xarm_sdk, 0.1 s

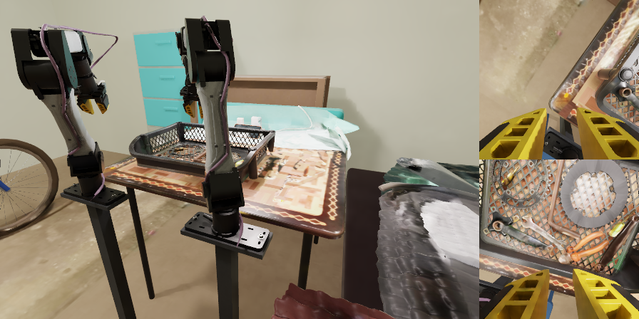R 292 20 212, 22 14 -97, 28 -96 -7, 24. L 182 385 220, 30 20 -93, 57 -82 1, 31. Camera -414 -449 373, 85 37 -37, 40 -92 -1
right.set_servo_cartesian([291.8, 19.6, 211.7, -175.7, -14.2, 15.0])
right.set_gripper_position(214)
left.set_servo_cartesian([182.4, 384.7, 220.2, 179.5, -21.4, 35.1])
left.set_gripper_position(280)

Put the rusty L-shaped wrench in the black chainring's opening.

right.set_servo_cartesian([289.2, 21.6, 203.9, -174.7, -12.4, 14.8])
right.set_gripper_position(211)
left.set_servo_cartesian([182.6, 384.7, 220.3, 179.5, -21.4, 35.1])
left.set_gripper_position(285)
